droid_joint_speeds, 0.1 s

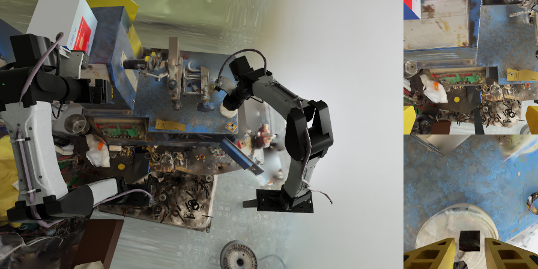R joints 26 117 87 -46 -9 -29, 385 -93 315, 14 25 -96, 83 -55 -2, 23. L joints 12 76 98 -85 8 11, 272 347 573, 48 -3 -88, -2 -100 2, 94. Camera -39 12 1132, 32 1 -95, 4 -100 1

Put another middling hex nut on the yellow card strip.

[0.01, -0.33, -0.22, 0.05, -0.08, 0.04, 0.76, 0.00, 0.00, 0.00, 0.00, 0.00, 0.00, 0.00]
